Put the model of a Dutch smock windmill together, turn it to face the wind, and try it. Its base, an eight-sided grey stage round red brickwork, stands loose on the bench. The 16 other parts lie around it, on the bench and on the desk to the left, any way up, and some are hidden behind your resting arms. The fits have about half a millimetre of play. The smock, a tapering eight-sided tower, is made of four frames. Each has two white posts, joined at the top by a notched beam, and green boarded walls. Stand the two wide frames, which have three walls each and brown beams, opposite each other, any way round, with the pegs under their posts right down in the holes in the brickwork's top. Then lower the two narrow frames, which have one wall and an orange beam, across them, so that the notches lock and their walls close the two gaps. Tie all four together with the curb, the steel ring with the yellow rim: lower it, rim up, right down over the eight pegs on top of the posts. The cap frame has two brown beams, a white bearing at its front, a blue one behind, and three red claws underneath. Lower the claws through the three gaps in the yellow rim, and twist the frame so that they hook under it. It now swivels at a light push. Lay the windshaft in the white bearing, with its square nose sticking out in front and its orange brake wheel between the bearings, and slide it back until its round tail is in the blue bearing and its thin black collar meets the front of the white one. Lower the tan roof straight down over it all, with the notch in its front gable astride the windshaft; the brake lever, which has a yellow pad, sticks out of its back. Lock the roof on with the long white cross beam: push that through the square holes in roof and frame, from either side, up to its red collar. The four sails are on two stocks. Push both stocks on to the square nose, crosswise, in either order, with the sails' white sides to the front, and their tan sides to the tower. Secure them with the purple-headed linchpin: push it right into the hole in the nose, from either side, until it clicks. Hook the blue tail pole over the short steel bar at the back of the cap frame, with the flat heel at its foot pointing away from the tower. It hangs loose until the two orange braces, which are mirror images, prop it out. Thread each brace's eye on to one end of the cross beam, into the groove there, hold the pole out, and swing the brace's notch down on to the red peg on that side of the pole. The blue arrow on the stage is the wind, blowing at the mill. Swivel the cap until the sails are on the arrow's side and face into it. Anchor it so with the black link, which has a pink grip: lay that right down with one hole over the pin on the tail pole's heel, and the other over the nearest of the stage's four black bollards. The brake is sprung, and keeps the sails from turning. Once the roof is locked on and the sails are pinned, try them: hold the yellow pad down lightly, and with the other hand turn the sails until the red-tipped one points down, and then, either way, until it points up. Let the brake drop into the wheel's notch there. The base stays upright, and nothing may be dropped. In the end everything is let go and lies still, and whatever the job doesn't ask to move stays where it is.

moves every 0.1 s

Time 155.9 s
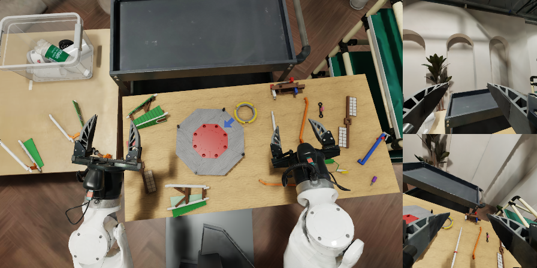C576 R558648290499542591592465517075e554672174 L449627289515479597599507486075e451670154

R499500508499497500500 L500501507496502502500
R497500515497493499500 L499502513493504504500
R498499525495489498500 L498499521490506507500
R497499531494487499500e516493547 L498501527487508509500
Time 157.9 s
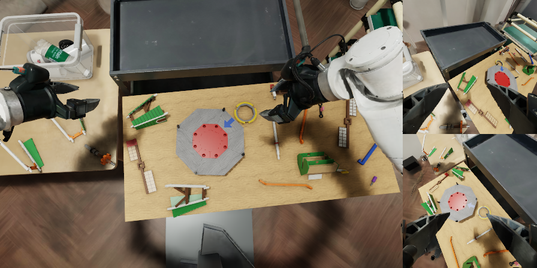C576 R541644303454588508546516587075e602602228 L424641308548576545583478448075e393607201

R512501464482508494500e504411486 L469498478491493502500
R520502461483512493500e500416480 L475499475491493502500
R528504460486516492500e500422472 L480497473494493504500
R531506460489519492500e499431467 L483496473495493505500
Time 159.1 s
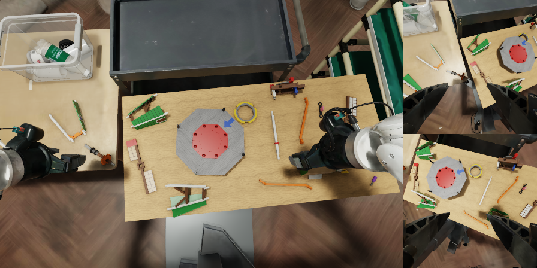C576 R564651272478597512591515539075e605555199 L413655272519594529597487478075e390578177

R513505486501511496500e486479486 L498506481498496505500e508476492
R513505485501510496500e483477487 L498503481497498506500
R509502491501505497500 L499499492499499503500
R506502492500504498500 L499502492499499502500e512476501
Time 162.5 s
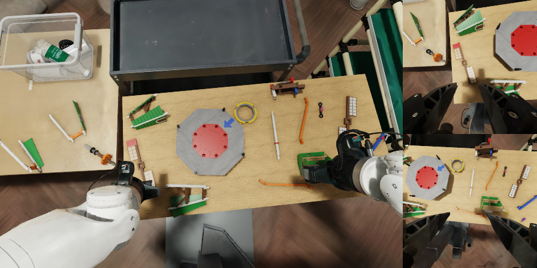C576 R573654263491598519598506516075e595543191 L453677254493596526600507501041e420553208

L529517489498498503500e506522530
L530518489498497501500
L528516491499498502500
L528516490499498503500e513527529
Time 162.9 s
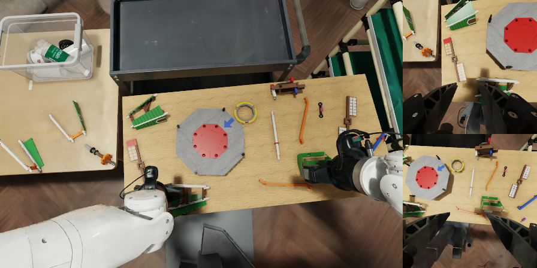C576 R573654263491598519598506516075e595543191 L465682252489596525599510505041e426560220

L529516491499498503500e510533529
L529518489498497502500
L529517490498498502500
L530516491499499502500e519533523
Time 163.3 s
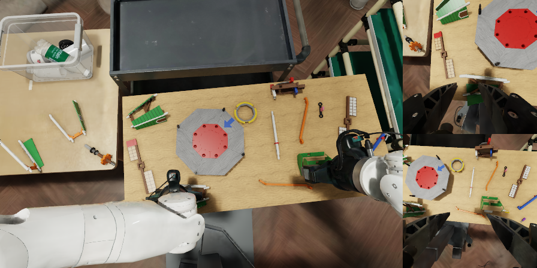C576 R573654263491598519598506516075e595543191 L478688250485596524599513509041e433571231

L530515492499498503500e516540522
L530518489498497502500
L530517490499498502500
L528514491499498502500e522534513
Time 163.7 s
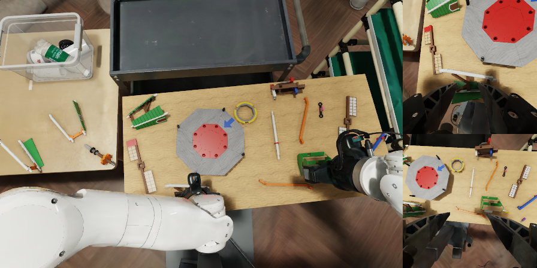C576 R573654263491598519598506516075e595543191 L490694248481595524598516514041e441583238

L525511493499499502500e514537510
L518512492499498501500
L511507494
L510504496e503519502
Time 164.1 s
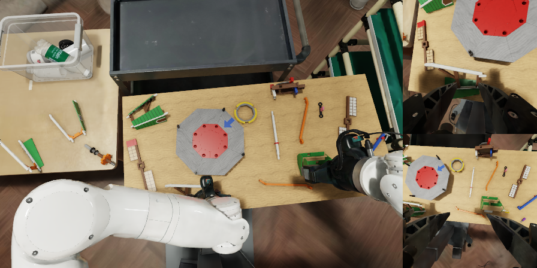C576 R573654263491598519598506516075e595543191 L496697246480595523597517515041e446593241

L510504498500499501500e502521502
L508506496
L508504497
L507503498
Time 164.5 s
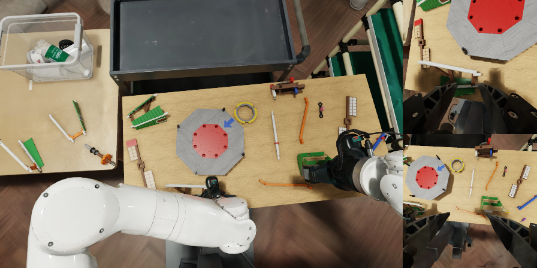C576 R573654263491598519598506516075e595543191 L499699245479595522597518516041e448598241

L507503498500499501500
L507502498e506511501
L507502498e504511500
L503502498
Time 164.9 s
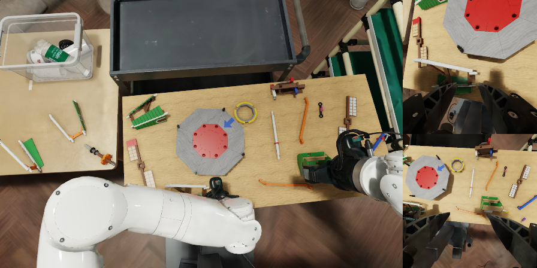C576 R573654263491598519598506516075e595543191 L502700245478595522597519517041e450601242

hold
hold
hold
L499512501500500500493
L498525503499501500493
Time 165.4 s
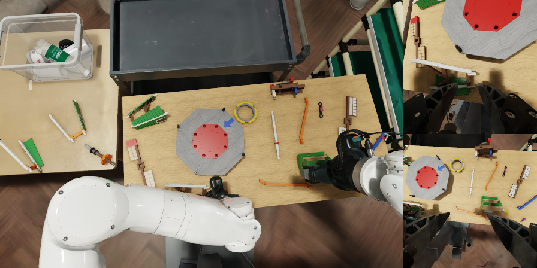C576 R573654263491598519598506516075e595543191 L502703246478595522597519517036e450603242

L495529503
L495526504
L496517503
L498510501
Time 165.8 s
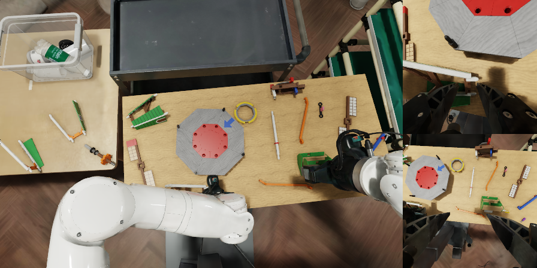C576 R573654263491598519598506516075e595543191 L500711247478595522597519517034e451608241

L499505501e498507499
L499503500e497506499
L499501499500499500466
L499500500500499500466
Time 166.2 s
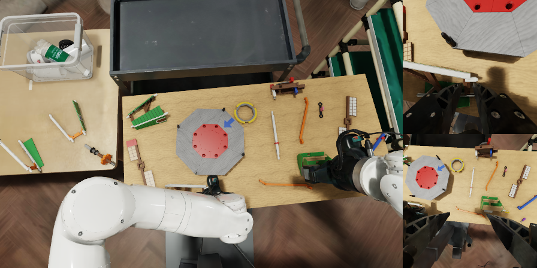C576 R573654263491598519598506516075e595543191 L500713247478595522597519516015e450609241

L499500501500500500482
L499500501500500500490
L499500501500500500489
L500500501500499500489
L500489501
L500478500
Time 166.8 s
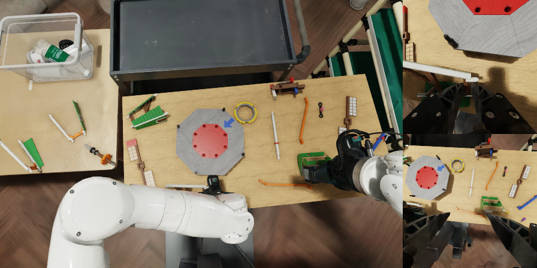C576 R573654263491598519598506516075e595543191 L500710247478595521597519516012e450608241

L499472501
L498472502
L499483502
L499494502
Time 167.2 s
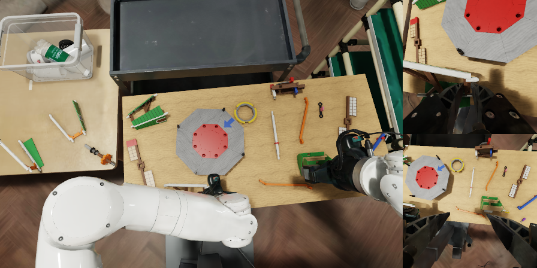C576 R573654263491598519598506516075e595543191 L500702247478595522597519517012e448603241

L498499500
hold
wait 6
L501494503500502496490
L502488506500503491490
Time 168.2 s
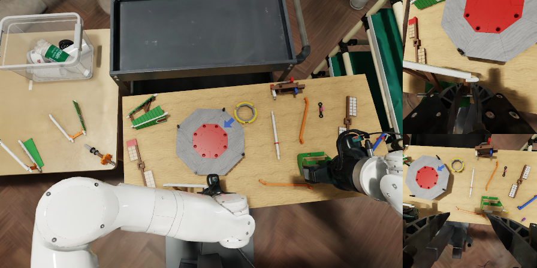C576 R573654263491598519598506516075e595543191 L501700247482596522598515514012e444602241

L502479512501503486490
L501474515500503483490
L500472517500502482490
L499472518501502482490e447503478
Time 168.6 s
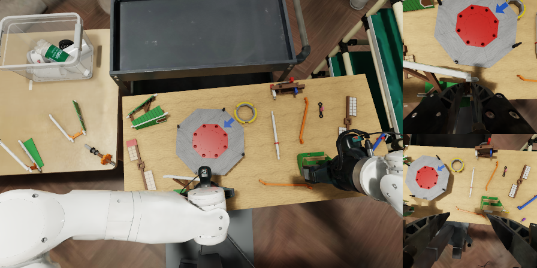C576 R573654263491598519598506516075e595543191 L503690252507597523599491507012e427598235

L500472518501502482490e449509475
L498476516499501482490
L499475517500501482490
L499474519500501481490
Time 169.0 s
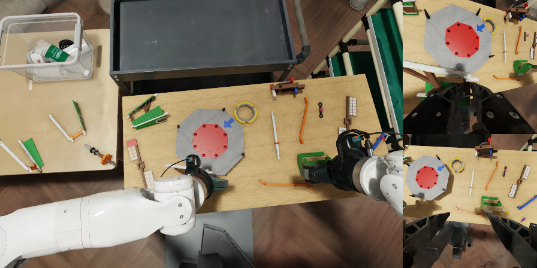C576 R573654263491598519598506516075e595543191 L504679258534591522593464501012e411600225

L500473521500501481490
L499474523501499482490e475511475
L500476524501499482490e480514479
L500481523499499482490
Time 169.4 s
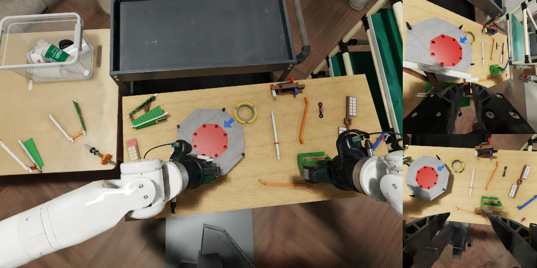C576 R573654263491598519598506516075e595543191 L506667266559578522580440498012e402603215

L500483526499498482490
L501484526500498482490
L501489526500498482490
L502491526500498482490
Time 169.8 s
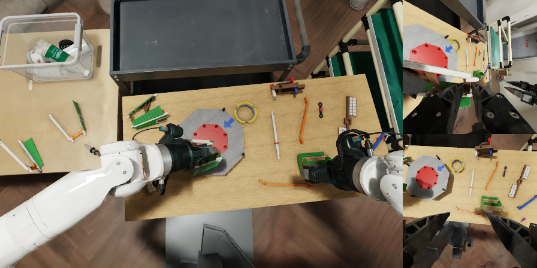C576 R573654263491598519598506516075e595543191 L508660277577559523561421498012e399607212

L502497524499498482490
L502500521499499482490
L503506518498499482490e506524502
L504507518498499482490e509527504
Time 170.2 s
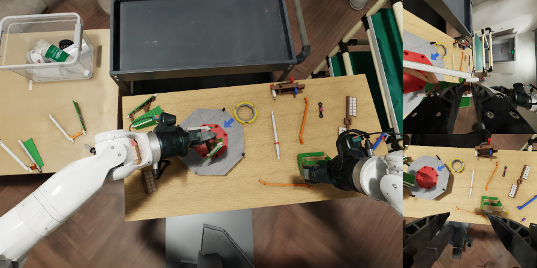C576 R573654263491598519598506516075e595543191 L508659286590535525537407499012e401614212

L504512515498500482490
L505512514498500482490
L505513514498500482490
L506512513499501483490
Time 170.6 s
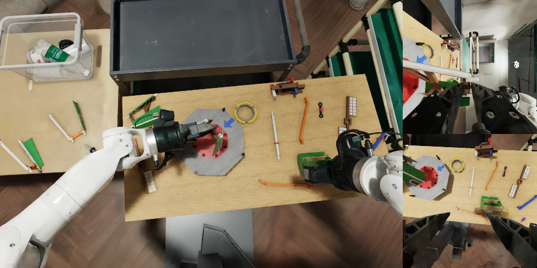C576 R573654263491598519598506516075e595543191 L509662292596510524511401499012e406623215

L505509507499501490490
L505510503499500495490
L503508502500500497490
L503510501499500498490
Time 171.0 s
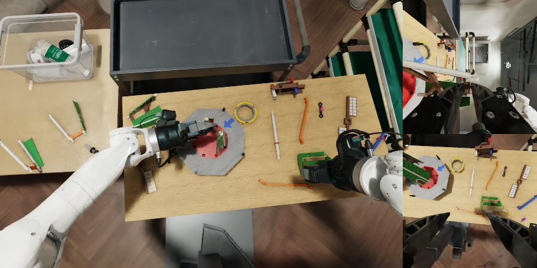C576 R573654263491598519598506516075e595543191 L509666294597503524503400500012e411628217

L503508501500501497490
L502509500
L502509501499500498490
L503508500
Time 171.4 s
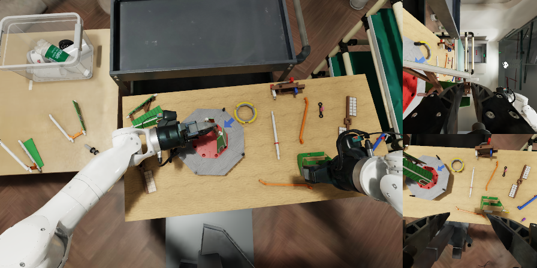C576 R573654263491598519598506516075e595543191 L510669295597500524500400500012e413630218

L502506500
L502503499
hold
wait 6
L500502500
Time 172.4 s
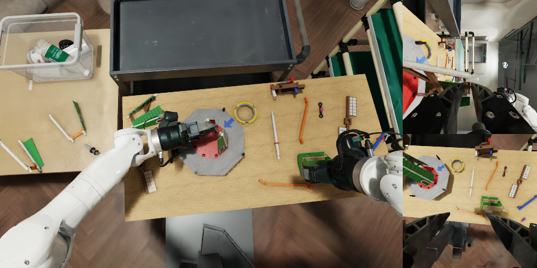C576 R573654263491598519598506516075e595543191 L510670295597500524500400500012e414631219

L500504500
L500506500
L500507500
L500506500
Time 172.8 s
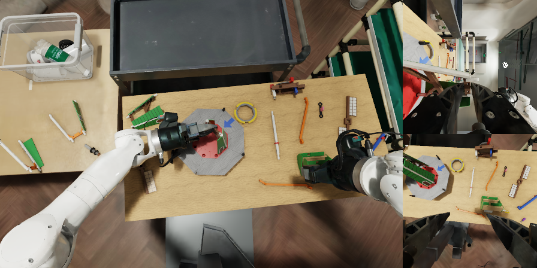C576 R573654263491598519598506516075e595543191 L510672295597500524500400500012e415632219

L501504500
L501505500
L500506500
L500508500
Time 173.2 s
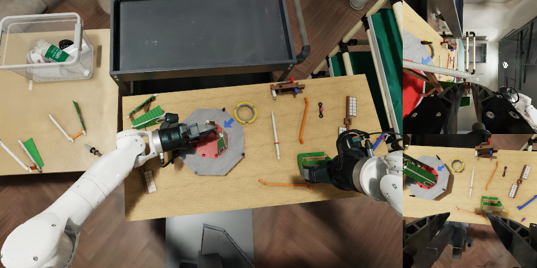C576 R573654263491598519598506516075e595543191 L510674295597499524499400500012e416633219

L500507500
L500505500
L500504500
L500503500
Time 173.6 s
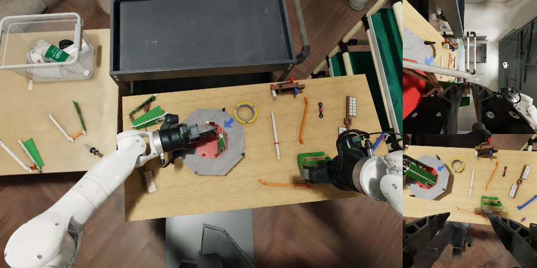C576 R573654263491598519598506516075e595543191 L510676295597499524499400500012e417634219

hold
hold
hold
L500500500500500500518
L500500500500500500517
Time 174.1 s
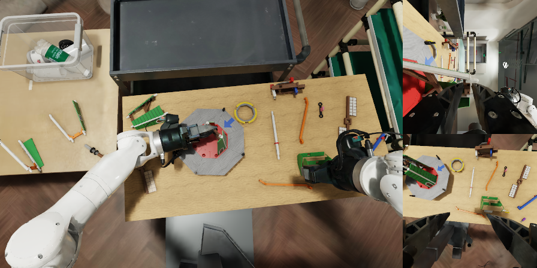C576 R573654263491598519598506516075e595543191 L510676295597499524499400500021e417634219

L499500500500500500512
hold
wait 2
L496500499
L492500498
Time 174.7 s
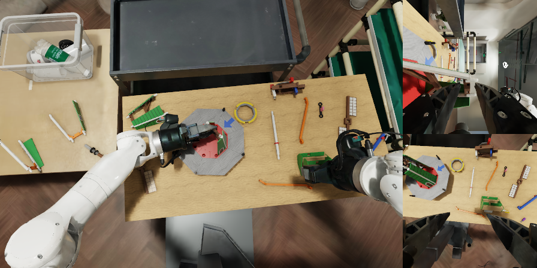C576 R573654263491598519598506516075e595543191 L510676295597499524499400500027e416634219

L481501496
L472501494
L468501500496494502513
L469499505492490502513
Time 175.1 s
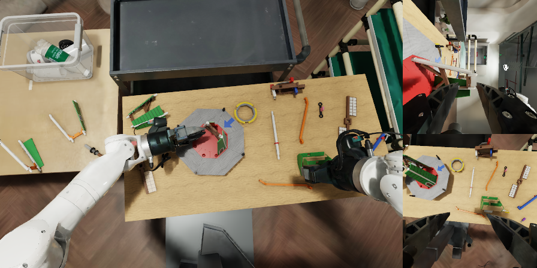C576 R573654263491598519598506516075e595543191 L500676293596501528500400504036e411631215

L472497508490487502506
L474497512489485503500
L476496510488486502500
L477496511489486502500
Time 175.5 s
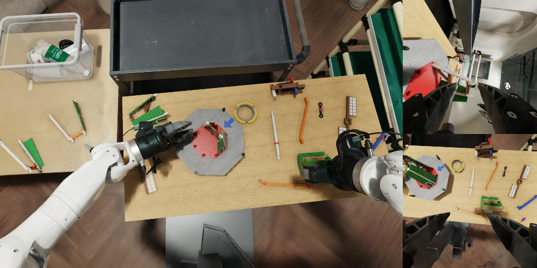C576 R573654263491598519598506516075e595543191 L490676297588510546500402522039e402627208

L477497512489485502500
L478497512489485502500
L478499511489486502500e489498483
L479499511489486502500e491501484
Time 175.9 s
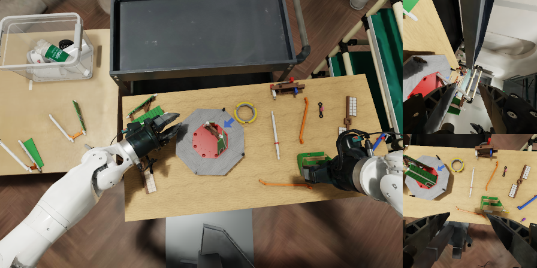C576 R573654263491598519598506516075e595543191 L482675303576521562496407537039e398625202

L478507508487485502500
L480507508488486502500
L480504510489486502500
L481510507487486501500
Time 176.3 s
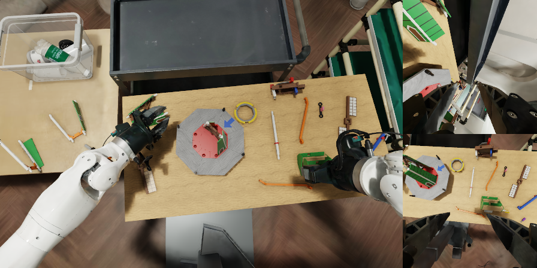C576 R573654263491598519598506516075e595543191 L471676309559535573489414550039e397628197

L483518503486486501500
L486517504487486501500
L487513506488487501500
L487511507488487500500
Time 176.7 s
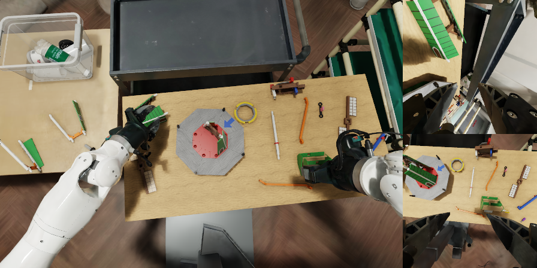C576 R573654263491598519598506516075e595543191 L463682311542550576478424562039e400635194

L486512508488486500500e513517504
L486513509488486501500
L487514510488487501500
L485511512489487501500e519515513
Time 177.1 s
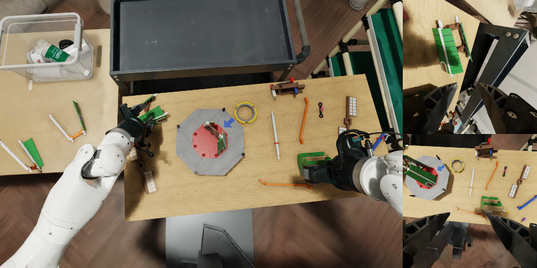C576 R573654263491598519598506516075e595543191 L454688315524564573466436568039e404640198

L484512512489486501500e522517513
L489518510488486500500
L490516510489487500500
L490509511492489501500
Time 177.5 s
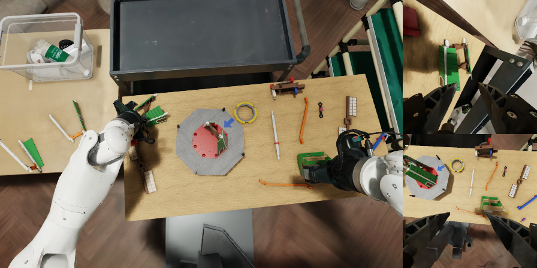C576 R573654263491598519598506516075e595543191 L447695319509576564452447570039e412644204

L493508509494492501500e521510512
L498503506497496500500e518513504
L503507502496497498500
L499508501495496499500
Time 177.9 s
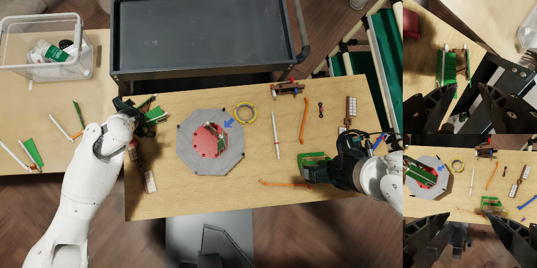C576 R573654263491598519598506516075e595543191 L444698320503580560447451569039e417647208

L495503504497495500500
L497502504498496500500e511504505
L497504503497497501500e512505505
L500506502496497500500
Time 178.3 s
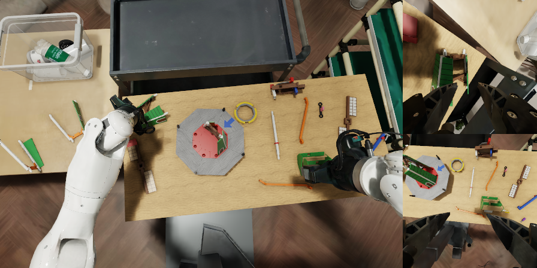C576 R573654263491598519598506516075e595543191 L441700322499583556444453568039e420647210

L499504503497496499500
L499500503
hold
L501498501
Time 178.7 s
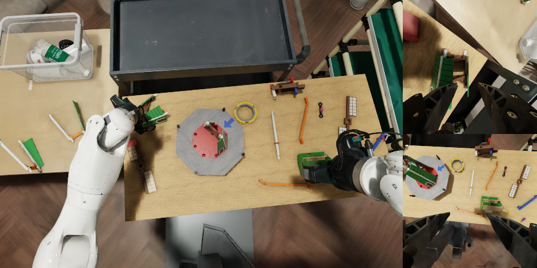C576 R573654263491598519598506516075e595543191 L441701322498584554442455567039e422647212

L500498501
hold
hold
hold
L502511507500500500478
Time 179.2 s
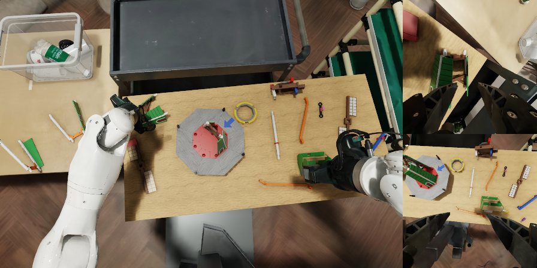C576 R573654263491598519598506516075e595543191 L441701323498584555441455567034e423647212

L503522513500501499478
L505525514500501499489
L505522514
L505515510
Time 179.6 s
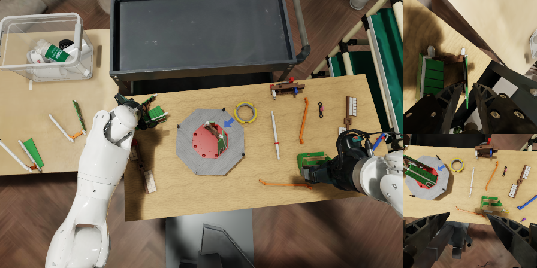C576 R573654263491598519598506516075e595543191 L441711328498584555442455567018e429648216

L504508506
L502503504
L501501502
L501500501500500500482
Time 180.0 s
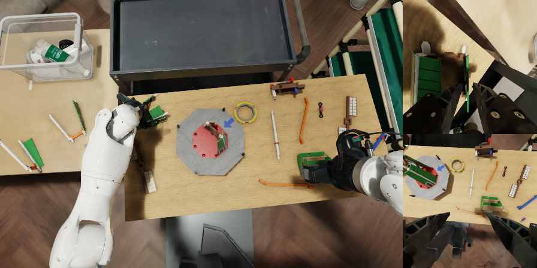C576 R573654263491598519598506516075e595543191 L442712329499584554441455568012e431647218

L501500501500500500482
L501500501500500500495
hold
hold
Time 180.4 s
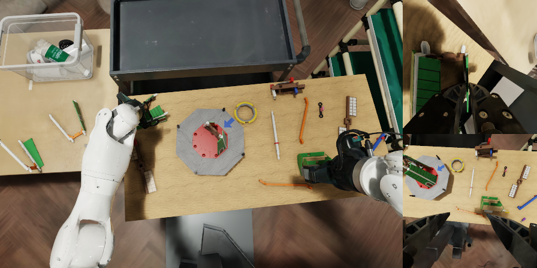C576 R573654263491598519598506516075e595543191 L442712330499584554441455567003e430647218

hold
L501488500
L500477500
L498470502
L496471501e494498499
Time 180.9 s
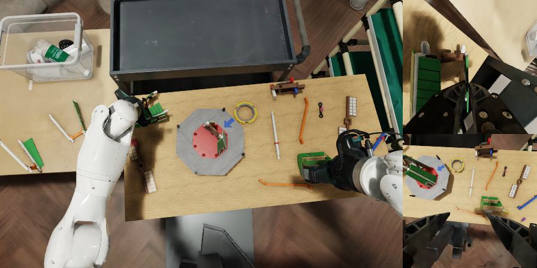C576 R573654263491598519598506516075e595543191 L442704329499584554441456568003e428646218

L497482501e498501498
L500495501
L501502498
hold
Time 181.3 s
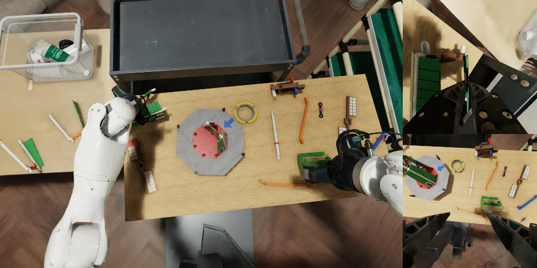C576 R573654263491598519598506516075e595543191 L442701330499584555441455568003e428646218

hold
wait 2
L501493499502503503498
L503487497503507506498
L505479495505511509498
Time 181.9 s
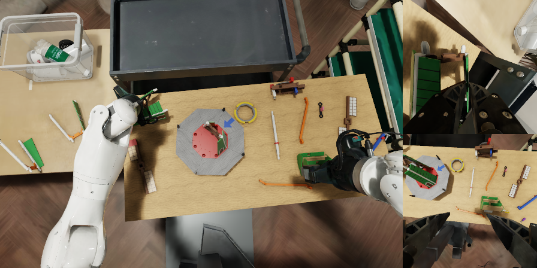C576 R573654263491598519598506516075e595543191 L444697329498582557449450570003e426646216

L505474494506513512498
L505472494507513513498
L505472494507513513498
L506474493507514513498
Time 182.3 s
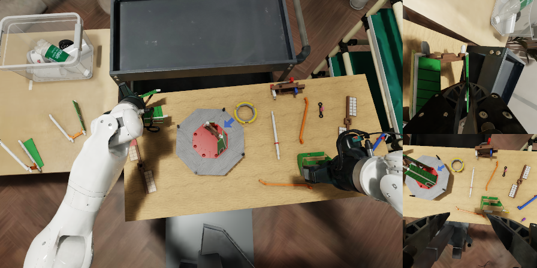C576 R573654263491598519598506516075e595543191 L448686326495576565474436572003e419644213

L506474493508514513498e487498491
L506473492508513513498e488499491
L510477490507513512498
L511479490508513513498
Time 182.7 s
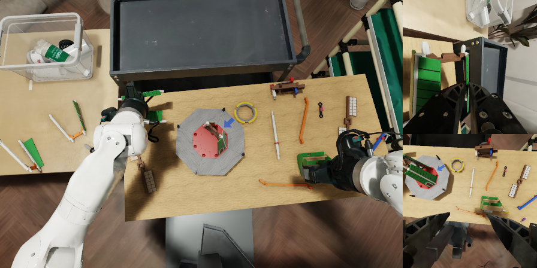C576 R573654263491598519598506516075e595543191 L452675323496567574501426567003e414642210

L510479489509512513498
L511480489510512512498
L511481489510513512498
L512483487510512512498
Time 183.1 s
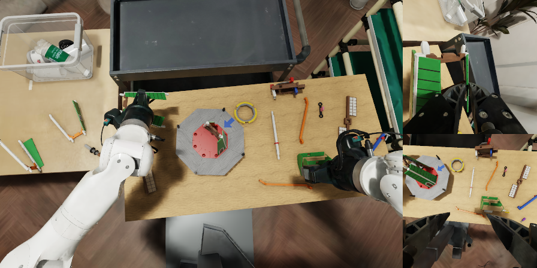C576 R573654263491598519598506516075e595543191 L457667319499555583526420554003e409640206

L513483487511512512498
L515486485511512512498
L515488485511511511498
L517490484512512511498
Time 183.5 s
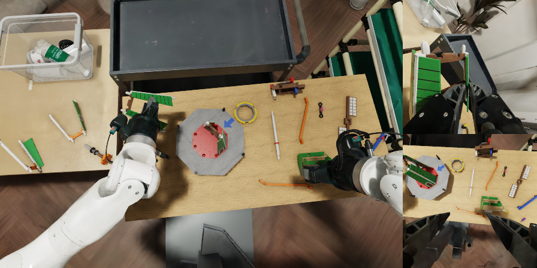C576 R573654263491598519598506516075e595543191 L465660314505541591548419533003e405638201

L517491483512512511498
L516494482511512511498
L516494483511512511498e493500487
L516496483511511511498e493500487
